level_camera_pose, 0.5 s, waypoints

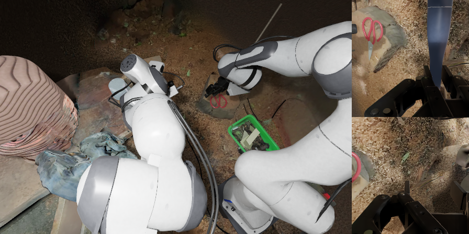R 190 836 538, -44 90 -6, -81 -42 -40, 59. L -42 767 493, 34 92 22, -86 39 -32, 21. Camera 1186, 0 90 44, 100 0 0
R547709385456590494419458460059 L490692373534592522414539468021

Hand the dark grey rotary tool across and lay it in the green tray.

R538692374438577484434438458060 L504694379546583532429556458000
